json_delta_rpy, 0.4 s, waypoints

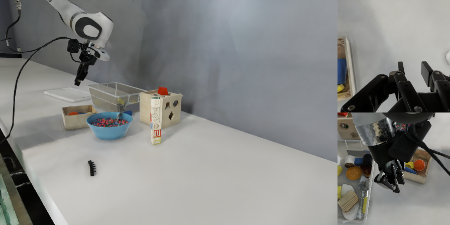R 450 285 158, -30 37 -88, 37 89 25, 32. Camera 43 -746 356, 69 66 -31, 70 -71 6

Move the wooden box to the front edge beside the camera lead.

{"arm": {"position": {"x": -8.7, "y": -96.7, "z": -35.8}, "rotation": {"roll": -9.3, "pitch": 15.1, "yaw": 8.0}}}
